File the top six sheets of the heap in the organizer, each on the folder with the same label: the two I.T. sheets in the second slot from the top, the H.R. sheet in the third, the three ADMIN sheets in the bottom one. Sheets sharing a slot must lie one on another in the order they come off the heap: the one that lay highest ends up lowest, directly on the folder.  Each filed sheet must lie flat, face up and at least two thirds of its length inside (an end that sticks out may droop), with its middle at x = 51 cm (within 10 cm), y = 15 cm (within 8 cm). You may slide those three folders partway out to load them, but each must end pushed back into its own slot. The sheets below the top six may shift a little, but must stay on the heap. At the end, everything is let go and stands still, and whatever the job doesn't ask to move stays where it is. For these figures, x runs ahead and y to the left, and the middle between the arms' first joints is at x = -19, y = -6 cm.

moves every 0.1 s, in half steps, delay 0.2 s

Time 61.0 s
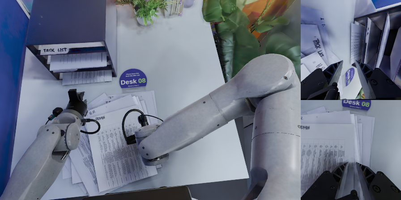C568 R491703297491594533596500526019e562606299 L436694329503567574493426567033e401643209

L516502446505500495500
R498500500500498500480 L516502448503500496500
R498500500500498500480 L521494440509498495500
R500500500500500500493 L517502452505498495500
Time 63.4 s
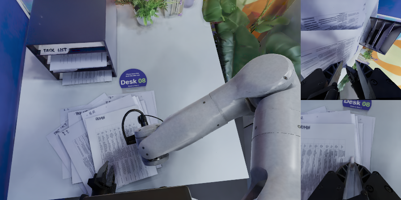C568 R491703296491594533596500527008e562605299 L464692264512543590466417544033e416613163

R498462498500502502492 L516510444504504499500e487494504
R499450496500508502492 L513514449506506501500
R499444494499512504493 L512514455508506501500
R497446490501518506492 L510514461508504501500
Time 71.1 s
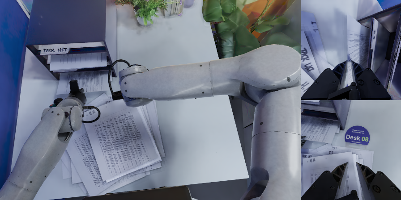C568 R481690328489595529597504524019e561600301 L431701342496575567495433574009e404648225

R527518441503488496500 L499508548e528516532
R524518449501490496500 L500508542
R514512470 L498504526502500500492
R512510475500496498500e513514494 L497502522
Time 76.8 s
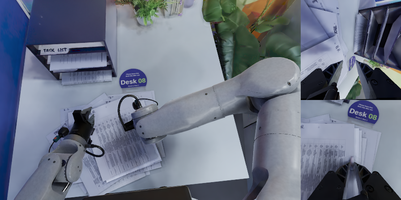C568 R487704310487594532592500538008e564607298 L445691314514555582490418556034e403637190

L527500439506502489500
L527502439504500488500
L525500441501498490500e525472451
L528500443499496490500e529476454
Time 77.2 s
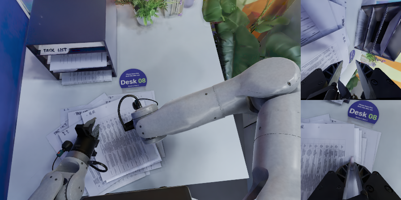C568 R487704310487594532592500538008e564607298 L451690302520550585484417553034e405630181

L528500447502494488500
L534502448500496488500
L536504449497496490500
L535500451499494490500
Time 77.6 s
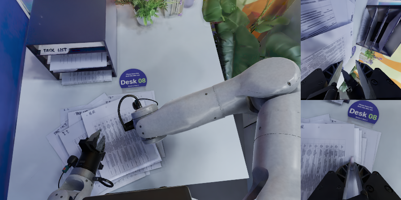C568 R487704310487594532592500538008e564607298 L456690292521547586477417551034e409626174

L534502448500494488500
L532504448500496488500
L530506448499498492500
R500492500 L526506447499498494500
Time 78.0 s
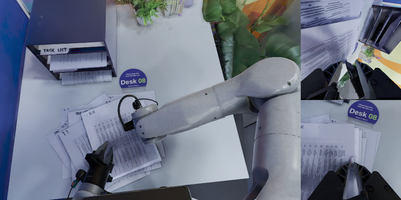C568 R487704310487594532592500538008e565607298 L464690281522545587468420550034e414621168

R500484500 L524506445501498492500
R500468498 L518508444505500495500
R500454500500502502492 L512510445505502497500
R505442497499512504492 L509514451508504499500
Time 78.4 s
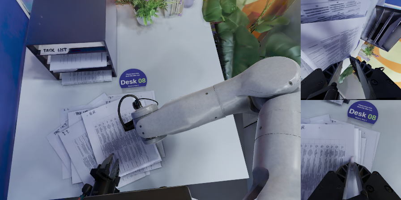C568 R487703309488594532592499538008e565606298 L468690271523542588464420548034e415617165

R509438493499520504492 L508516457512504500500
R516440486499528506492 L505518462510504499500
R521446483501532508492e528494490 L504514472510504501500
R512466486501520506492 L502508484506502501500e489508508
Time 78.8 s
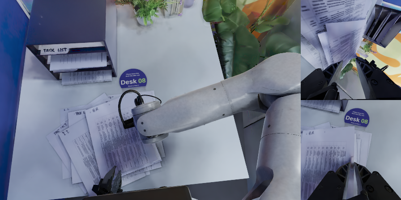C568 R490691307490594532597502524008e569603298 L470693261526534590463417542034e416615164

R508478487499516504492 L501506490504502501500e486508510
R512480486499520504492 L501504492506504501500
R512478484499520506492 L501506492
R510482485499516504492e501474504 L501504492504502501500
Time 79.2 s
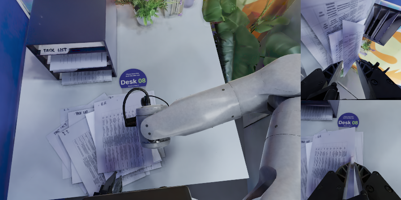C568 R493685305493594534600505509008e572601297 L470694258527530591464415539034e415616165

R508486489499512504492e495466507 L501502494
R505486495502508502492
R505488493500510500492
R506488489500510502492
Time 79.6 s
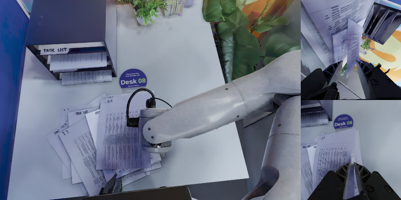C568 R495682302493594535600508498008e572598297 L470695256528529592465414538034e415616165

R501486490501510504492e491474507 Le489506508
R503488490500510502492e489468508 Le486506510
R503492496
R498496498
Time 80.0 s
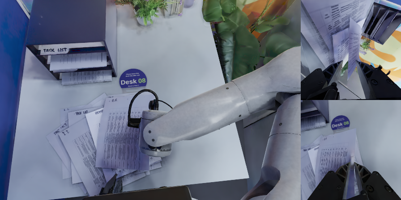C568 R496680300495594534599509490008e572596298 L471695257528529592464414537034e414617166

hold
hold
hold
hold
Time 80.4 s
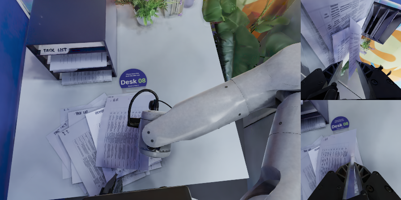C568 R496680300495594535599509489008e571594298 L471695257528529592465414538034e413617166

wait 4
L503508523501502504500
L504516545503506507500
L506512545503504505500
Re491476505 L505508533
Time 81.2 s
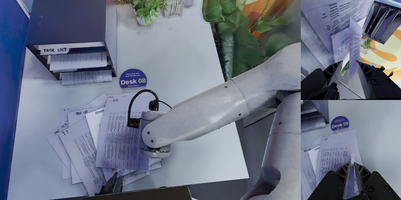C568 R496680300495594535599509490008e570593298 L471697261529529591467413538034e413619167

Re489472505 L505506521
R499496506 L506504513
L505504507500500500466
L502502502500500500466
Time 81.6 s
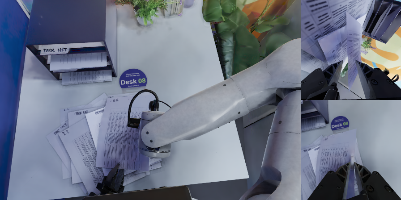C568 R496679300496594535599508490008e569591299 L472698266529528591468413537034e414623169

L500500500500500500481
L502500500500500500492
L502500500500500500492
L502500500500500500492
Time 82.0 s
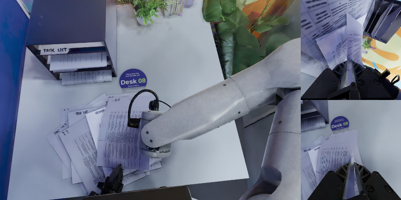C568 R496679300496594535599508490008e569591299 L472698266529528591468413537009e414623169

R493502509506492501492 L491490505498500516492
R483504518510486499492 L480482511497498532492
R468502528510486497492e462484513 L469470520495494532492
R452498536510486499492e454484514 L458466524494490529492
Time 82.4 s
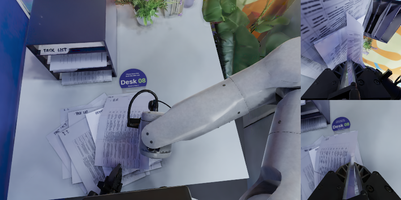C568 R495680302494592538599509494008e567590300 L470697267525533591479410538009e414622168

R442494540506488499492 L451466529495492523492
R438496538502490498492 L447470529493494517492
R447494533502494500492 L454476524494494511492
R449496531502496502492 L454480524495494509492
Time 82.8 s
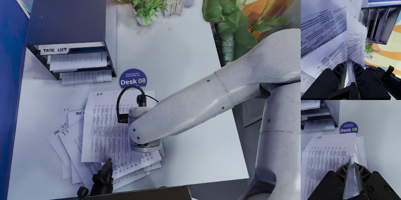C568 R486680308492591541600508502008e560588302 L462692271514540590492410542009e412617167

R441494534500494502492 L447482529495494509492
R447494531 L454482526497496510492
R447496533500496500492 L454484528497496508492
R442496538 L451486533495494505492
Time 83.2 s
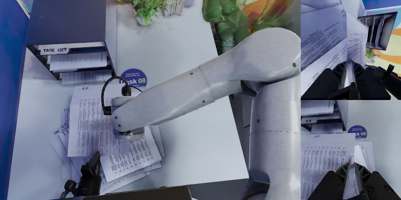C568 R474679315490591541599508507008e551589303 L451688277506545589497411545009e407614169

R448494537500496500492 L455486532499496506492
R452494542 L458490536500496502492
R450496549500496500492 L457494544
R459496545 L464492541502498502492
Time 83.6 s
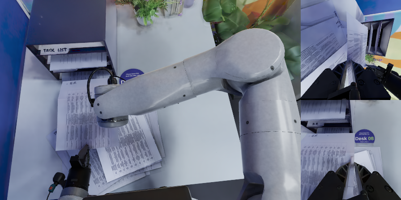C568 R464679322489591539599508510008e544590303 L442686283502548588497412548009e404614171

R467496548 L469494546
R467496558502498502492e478520499 L470498556500498500492
R478494541e490518499 L480496542
R492502539 L492500541
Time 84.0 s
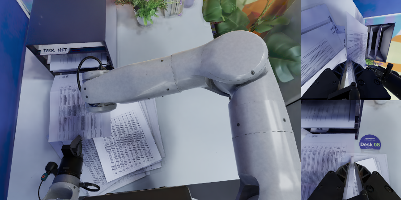C568 R457678331488591539599508512008e539592303 L436686291501548588497412548009e402617174

R495508552 L495508550
R497512562498502500492 L495506562
R500516559 L498512558
R504504543500502500514 L498510554496500499492
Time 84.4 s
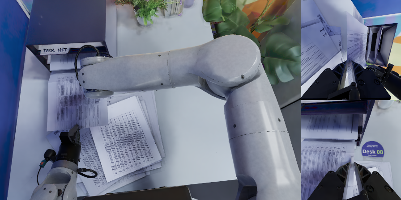C568 R454679342487591539599509513008e536594303 L434687303500548588497412548009e401625180

R506492529500502498512 L498506554492500499492
R521486511500502498509 L498500558494500499492
R535482499 L495500560496500499492e506540545
R546482492 L495500562496500499492e507540548
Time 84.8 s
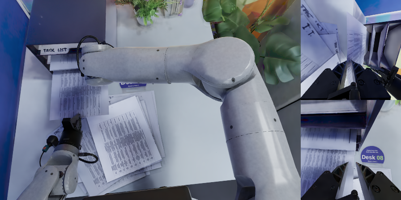C568 R456679348488591539599508512019e537595303 L433689313500552585497415552009e401634189

R551482493e558494502 L497500564494500499492
R556482490e563496499 L497500566494500499492
R554482488 L496500568496500499492
R556480488500500500505 L499502566496502499492
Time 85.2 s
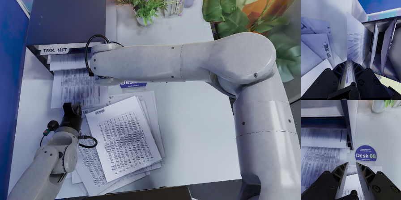C568 R464677346488591539599508512019e544593303 L432690324500556583497417556009e402640198

R558478488500502498505 L499502564494502499492
R561480486499502496509 L497502564494500499492
R559484484497502495506 L499500564496500499492e519526561
R559490482497502493510 L500500559494500499492e520522557
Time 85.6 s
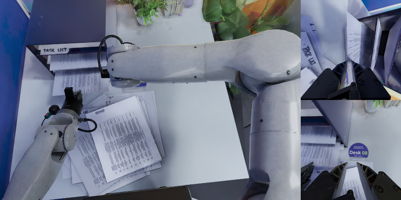C568 R474673342489592538599507512025e555590302 L432692336501560580497420560009e403645211

R558496478497502493508 L498500554
R550506475497502493510 L497498550496500499492
R544512476497502493506 L498500542494500499492
R526510486 L500496526
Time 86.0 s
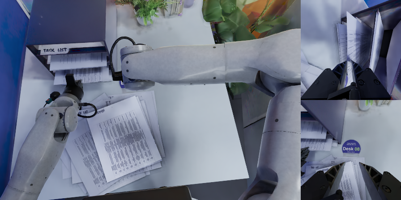C568 R486672337493593536599503510038e564588301 L431693349501564577497423564009e406649223

R520512489500502498505 L503500523498500500492
R520514487500502498505 L503504523
R518514484 L501498520498500500492
R516512490498502498505 L500500516
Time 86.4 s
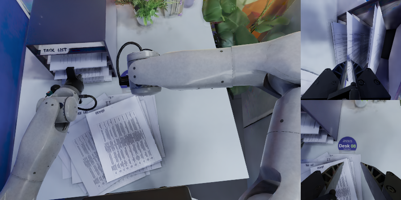C568 R490674334495593536600502510045e567588300 L431692354501565576497424565009e407650229

R513512492 L500500514496500499492
R513512492498500498500 L502500514
R511510492 L502498514
R507512495 L501502506500500500518
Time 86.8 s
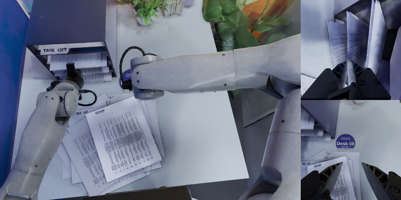C568 R492676332496594535600501509049e568589299 L430692357501567574496426567009e408650232

R504516499 L502502500500500500518
R504512499 L502500500500500500513
R504506501
hold
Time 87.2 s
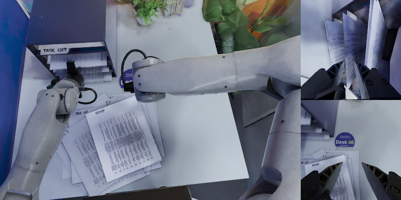C568 R493678331496594534600501509049e568589299 L431692358501567574496426567025e408650234

hold
hold
hold
hold
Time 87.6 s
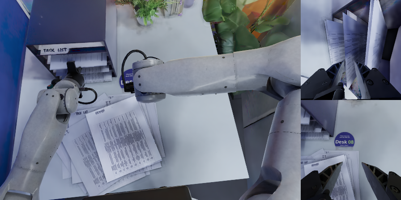C568 R493678331496594534600501509049e568590299 L431692358501567574496426567025e408650234

hold
hold
hold
hold
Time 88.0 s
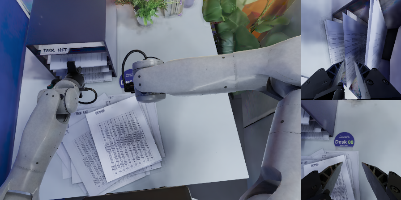C568 R493678331496594534600501509049e568590299 L431692358501567574496426567025e408650233

hold
L501496478
L504492458
L500486441
L499480435
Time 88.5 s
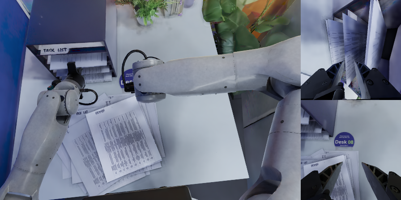C568 R493678331496594534600501509049e568590299 L432692355501567574496426567025e408650231

L499472433498500500514
L499466435498502500514
L496454445500502500514
L495448451500500500508
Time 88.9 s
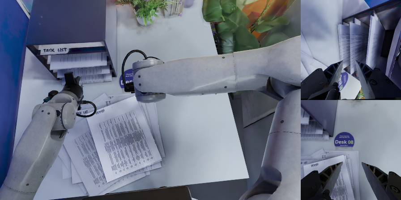C568 R493678331496594534600501509049e568590299 L432686341502567574496426567038e403647220

L497444463500500502508e488486472
L498446473500500502505e491490480
L498466488
L499488496
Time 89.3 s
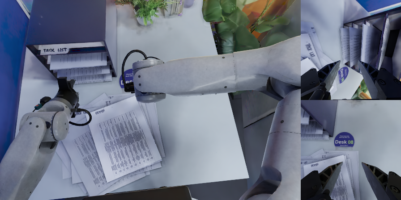C568 R493678331496594534600501509049e568590299 L432675333501568574496426568050e399644214

hold
hold
hold
hold
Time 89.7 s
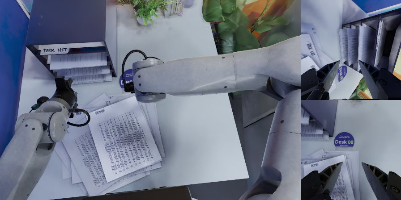C568 R493678331496594534600501509049e568590299 L432674333501567574496426567050e399643214

hold
hold
hold
hold
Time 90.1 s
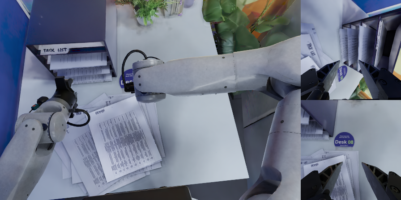C568 R493678331496594534600501509049e568590299 L432674333501567574497426567050e399643214

hold
hold
hold
hold
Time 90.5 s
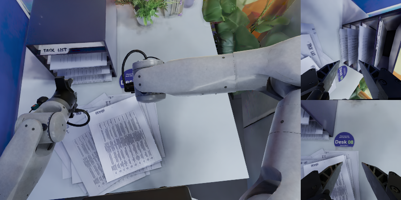C568 R493678331496594534600501509049e568590299 L432674333501567574497426567050e399643214

hold
hold
hold
hold
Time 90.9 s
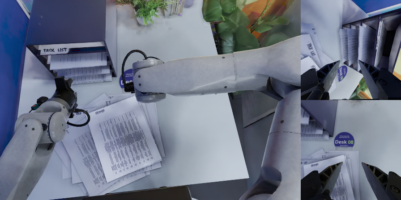C568 R493678331496594534600501509049e568590299 L432674333501567574497426567050e399643214

done
